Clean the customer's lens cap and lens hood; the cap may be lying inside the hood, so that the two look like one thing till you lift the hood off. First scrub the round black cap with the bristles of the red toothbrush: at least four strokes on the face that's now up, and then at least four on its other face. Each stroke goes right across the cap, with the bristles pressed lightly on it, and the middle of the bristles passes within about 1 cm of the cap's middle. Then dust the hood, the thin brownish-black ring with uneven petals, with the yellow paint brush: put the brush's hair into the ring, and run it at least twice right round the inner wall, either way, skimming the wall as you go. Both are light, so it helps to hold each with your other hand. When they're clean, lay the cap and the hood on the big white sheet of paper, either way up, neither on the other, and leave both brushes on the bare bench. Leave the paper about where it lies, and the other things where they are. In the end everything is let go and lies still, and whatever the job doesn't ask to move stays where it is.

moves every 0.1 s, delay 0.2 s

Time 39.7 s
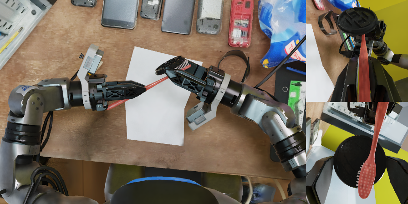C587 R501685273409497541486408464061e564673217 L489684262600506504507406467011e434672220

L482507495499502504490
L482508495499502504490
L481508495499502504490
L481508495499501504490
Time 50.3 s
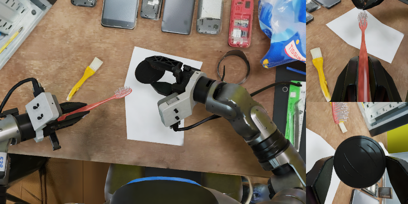C587 R491696271415543532491430571061e555678219 L460694253580553529539490409011e426660194

R492503496484501501490 L491506500511501508490
R493503496486501501490 L491505500510501508490
R494504496486501501490 L492505500510501508490
R493502496486500501490 L492505500510501508490
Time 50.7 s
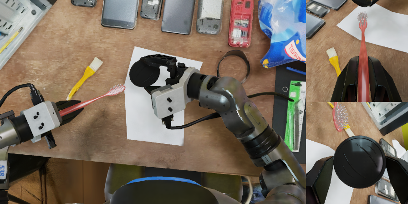C587 R489698270416548525494446584061e552679221 L457695254574556536537511408011e427661192

R495502497490500501490 L494505498506501505490
R495503498489501501490 L495505499506501505490
R494503498487501501490 L495505499507501505490
R493503498486501501490 L495505500508501506490
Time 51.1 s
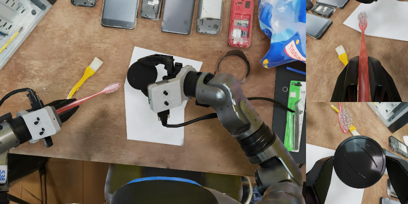C587 R487699269416550519496458591061e550679222 L455696255570557542534524409011e428662191

R496502498490500501490 L496504499505501504490
R497501498495500501490 L500503499502500503490
R498499498 L503502499
R497498499498499501490 L505502499500500501490
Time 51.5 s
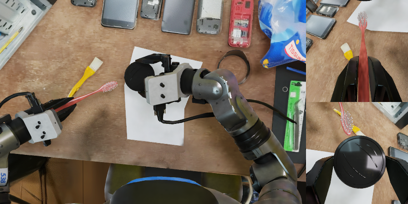C587 R486700268416552514497470595061e548679224 L454697256567558546532534411011e429663190

R497498499 L505503498
R497498498 L506504498500500500490
R498500499 L506504498500500500490
R498500499499500500490 L506504499500501501490
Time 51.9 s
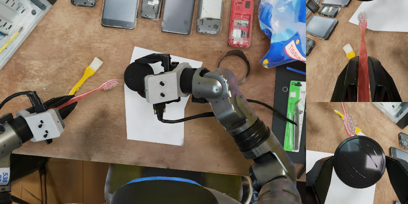C587 R486700268415552513497471596061e548679224 L455697257566558547531536412011e429664191

L506504499
R499500499498500500490 L506504498500501500490
L506504498
L506503498500500500490
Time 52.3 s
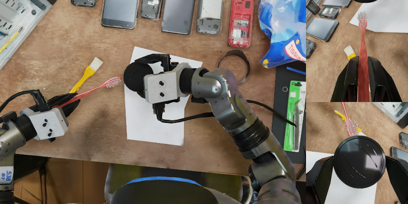C587 R485700268415552513497473596061e548679224 L456698258566558548530538413011e430665191

L505503497
L504503496
L503503495
L503503495
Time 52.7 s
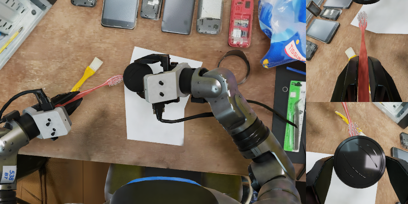C587 R485700268415552512497473596061e548679224 L457698259565557549530540413011e430665191

L502503495
L502503496
L501502498
hold
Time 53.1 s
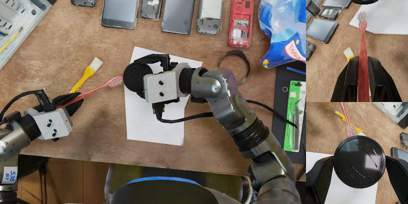C587 R485700268415552512497473596061e548679224 L457698258566558549531539413011e430665191

hold
hold
L505496499500500501490
L510491498501501502490
L510489499
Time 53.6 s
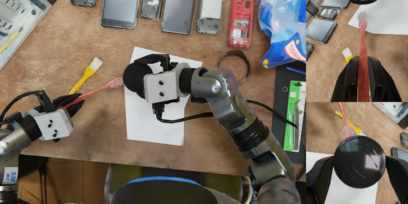C587 R485700268415552512497473596061e548679224 L458698257566558548530538413011e430665190

L507490502
L508496505502500500490
L511500507502500498490
L514503508502501497490
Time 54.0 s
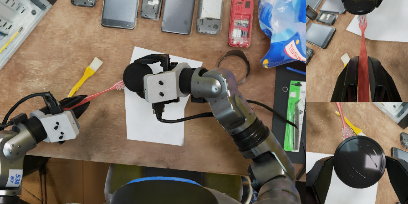C587 R485700268415552512497473596061e548679224 L461696257565558548529539413011e430665190

L514504507501501497490
L515504507
L515505507501501498490
L515505507501501497490
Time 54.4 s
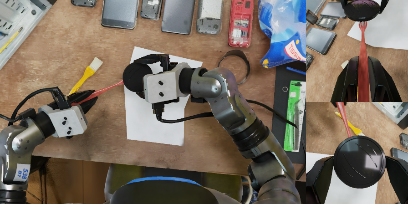C587 R485699268415552512497473596061e548679224 L466697260568556548530539413011e431667192

L515505507501501497490
L515505507501501497490
L515505507
L515505507501501498490
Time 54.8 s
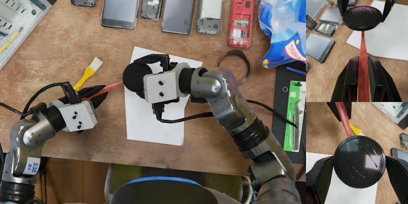C587 R485699268415552512497473596061e548679224 L471699262570553548530539413011e432670195

L515505507501501498490
L505502502
L495499497500500501490
L488495494500500502490
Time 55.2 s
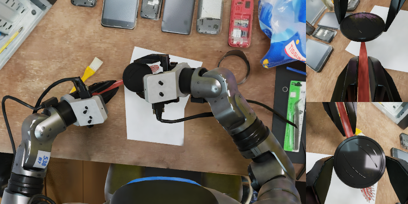C587 R485699268415552512497473596061e548679224 L475700264572551548530539413011e433672197

L486492495500500502490
L487491495501500502490
L487491495501499502490
L487491495
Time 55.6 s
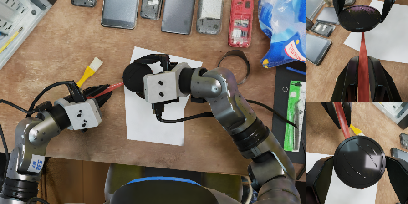C587 R485699268415552512497473596061e548679224 L470700262569554547530538412011e432670194

L487490496501499502490
L486490496
L486491495501499502490
L486491495501499502490
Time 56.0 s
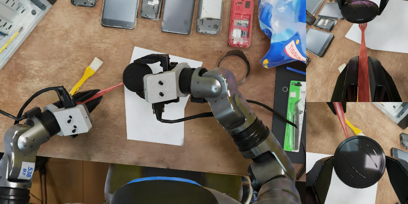C587 R485700268415552512497473596061e548679224 L466698259567557548530538413011e431667191

L486491495500499503490
L497494501501501501490
L507498506502501499490
L513502508502501497490
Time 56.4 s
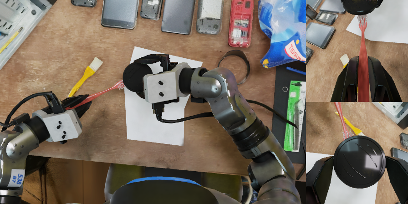C587 R485700268415552512497473596061e548679224 L461696257565559548530539413011e430665190

L514505507501501497490
L515505507501501497490
L515505507501501497490
L515505507501501497490
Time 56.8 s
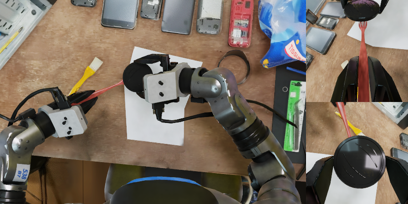C587 R485700268415552512497473596061e548679224 L466697260568556548530539413011e431667192

L515505508502501498490
L515505507501501498490
L515505507501501498490
L515504507501501497490
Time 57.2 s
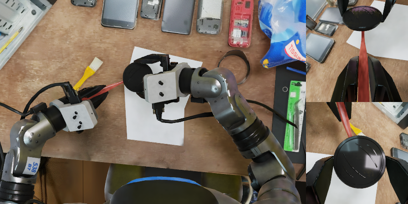C587 R485700268415552512497473596061e548679224 L471699262570553548530540413011e432670195

L515505507
L505502502
L495499497500500501490
L487496494500500502490
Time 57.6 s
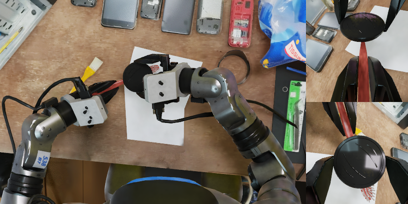C587 R485700268415552512497473596061e548679224 L476700264572551548530539413011e433672197

L486492495500500502490
L487490495501500502490
L487490495501499502490
L487491495
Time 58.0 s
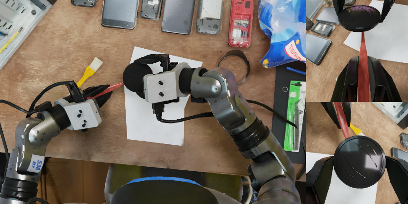C587 R485700268415552512497473596061e548679224 L471700262569554547530538412011e432669194

L487491496501499502490
L486491496
L486491495501499502490
L486490495501499502490
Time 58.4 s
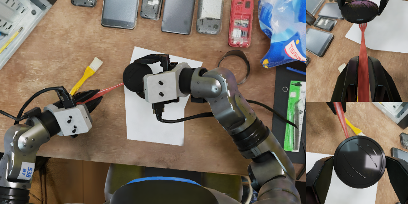C587 R485700268415552512497473596061e548679224 L466698259567557548530538413011e430666191

L485491495500499503490
L497494501501501501490
L507498506502501499490
L513502508502501497490
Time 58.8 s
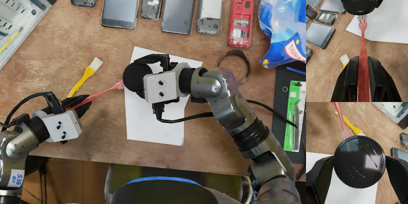C587 R485700268415552512497473596061e548679224 L461696257565559548530539413011e430664190

L515505507501501497490
L515505507501501497490
L515505507501501497490
L515505507501501498490
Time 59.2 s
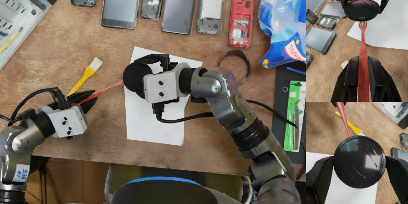C587 R485700268415552512497473596061e548679224 L466697260568556548530539413011e430666192

L515505508502501498490
L515505507501501498490
L515505507501501497490
L515505507
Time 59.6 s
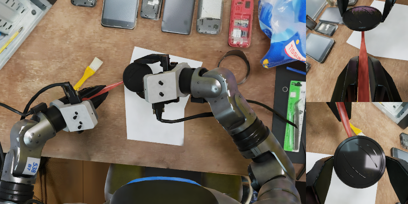C587 R485700268415552512497473596061e548679224 L471699262570553548530540413011e432670195

L515504507501501498490
L505501502
L494499497500500501490
L488496494
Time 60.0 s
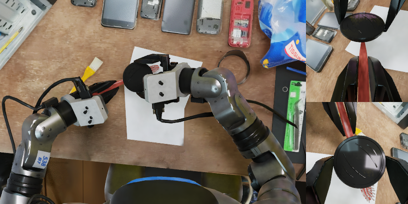C587 R485700268415552512497473596061e548679224 L475700264571551548530539413011e433671197

L486493495500499502490
L492492498
L493493498
L492494498501500501490
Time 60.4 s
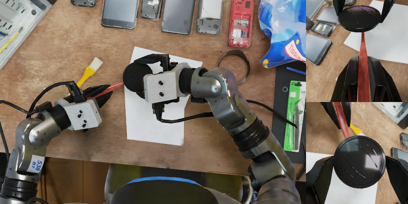C587 R485700268415552512497473596061e548679224 L471700262570554548530539413011e432670195

L491494497
L491493497501500502490
L492493497
L493494498501500501490
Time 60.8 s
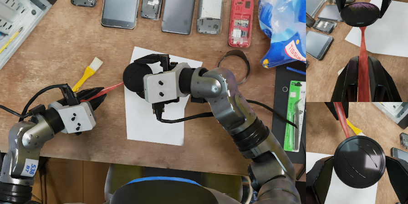C587 R485700268415552512497473596061e548679224 L468699260568555548530539413011e431668193

L495494499
L495495499500499501490
L495495499
L495495499
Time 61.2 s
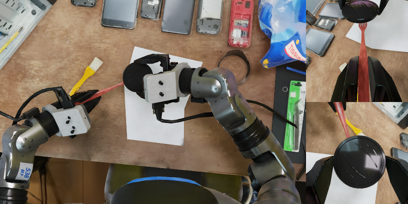C587 R485700268415552512497473596061e548679224 L466698259567556548530539413011e430666192

L495496499
L495496499
L495496499501500501490
L495496500
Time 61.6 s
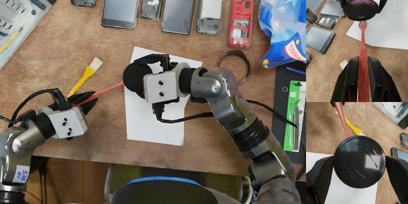C587 R485700268415552512497473596061e548679224 L464697258567557548530539413011e430665191

L495496499
L496496499
L496497499500500501490
L495497500
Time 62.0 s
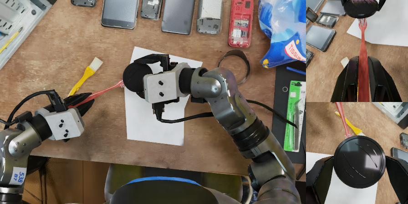C587 R485700268415552512497473596061e548679224 L463696258566557548530539413011e429664190

L495497499
L496496499
L496496500
L497497501
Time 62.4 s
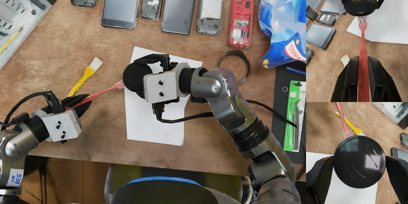C587 R485700268415552512497473596061e548679224 L462696257566558548529539413011e429663190

L498498501
L499498501
L499498501
hold
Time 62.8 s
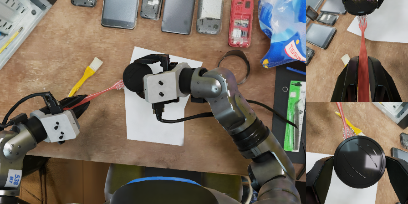C587 R485700268415552512497473596061e548679224 L461696257566558548529539413011e429663189

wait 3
L501498500
L501497500
L506499503
L512501506501501499490
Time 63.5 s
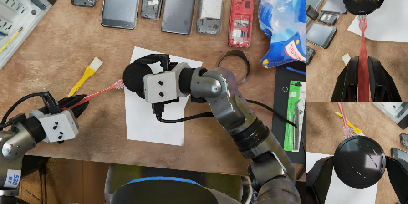C587 R485700268415552512497473596061e548679224 L461695257565558548530539413011e429663190

L516503507502501498490
L518505506502502497490
L518505506501502497490
L518505506501502497490
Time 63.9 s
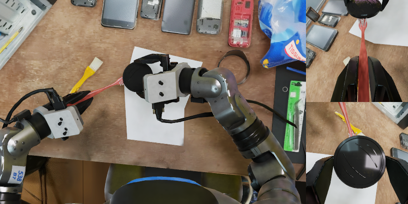C587 R485699268415552512497473596061e548679224 L464696259566557549531539413011e429665192

L518505506501502497490
L518505505501502497490
L518505505501502497490
L519505505501502497490
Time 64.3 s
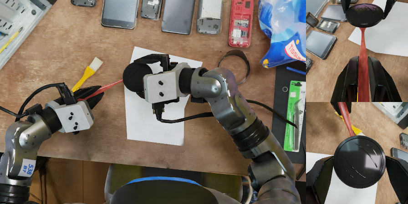C587 R485700268415552512497473596061e548679224 L469698262569554549531539413011e431668194

L519505506501503497490
L519505506501503498490
L508502501
L498499495500501501490
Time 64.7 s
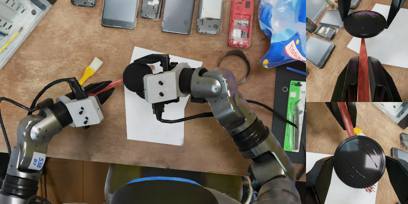C587 R485700268415552512497473596061e548679224 L474699265571551548530539413011e432670196

L490497492500500502490
L488495493500499502490
L487494494500499502490
L487494494499500503490
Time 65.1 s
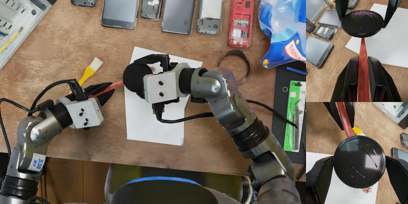C587 R485700268415552512497473596061e548679224 L472699263570553548530539413011e431669195

L487494494499500503490
L488494493
L487494493500499502490
L487493493500500503490
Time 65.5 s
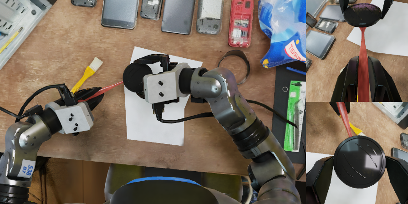C587 R485700268415552512497473596061e548679224 L467697260568556548530539413011e430666193

L487493494500500503490
L488493494500500503490
L498497499501500500490
L508500504
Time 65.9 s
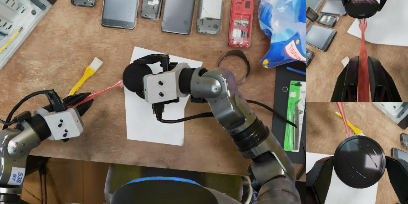C587 R485700268415552512497473596061e548679224 L462695257565558548530539413011e429663190

L514503507501501498490
L517505507501502497490
L518505506501502497490
L518506505501502497490
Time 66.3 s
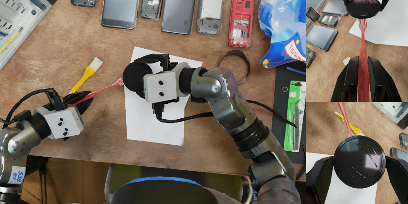C587 R485699268415551512498473596061e548679224 L464696260566557549530539413011e429664191

L518506505501502497490
L518505506501502497490
L518505506501502497490
L518505506501502497490
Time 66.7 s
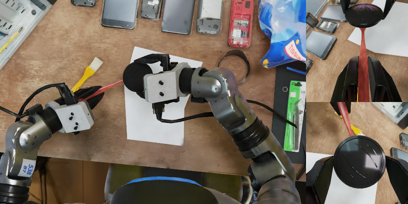C587 R485699268415552512497473596061e548679224 L469698262569554549530539413011e430667194

L518505505501502497490
L518505505501503498490
L508502500
L498499496500501501490
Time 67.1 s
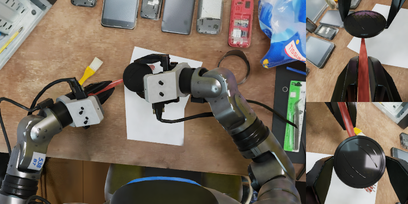C587 R485700268415552512497473596061e548679224 L474699265571551548531539413011e431670197

L491497493
L488495493500500502490
L492496496
L493496496500500502490
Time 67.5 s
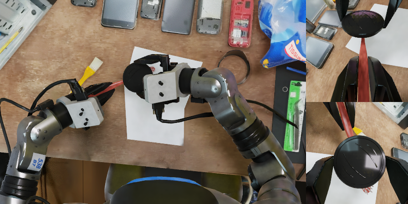C587 R485700268415552512497473596061e548679224 L472699263570552548530539413011e431669196

L493496496
L492496495499500502490
L493496496
L494496496500500502490
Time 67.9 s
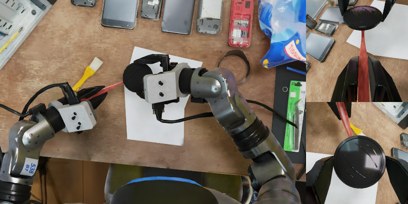C587 R485700268415552512497473596061e548679224 L469698261569554548530539413011e430667194

L494496496
L495496497
L496497498500500501490
L497497498
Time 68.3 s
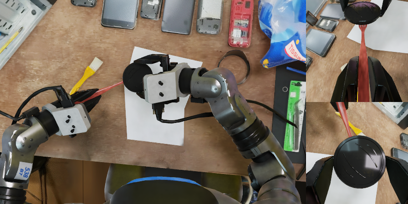C587 R485700268415552512497473596061e548679224 L466697260567556548530539413011e429665192

L497497497
L497497497
L497497498500501501490
L497497498
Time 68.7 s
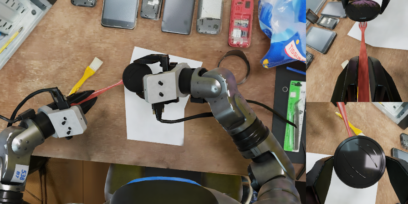C587 R485699268415552512497473596061e548679224 L464696259567557549530539413011e429664191

L497497498
L498497498500500501490
L498497498
L498497498
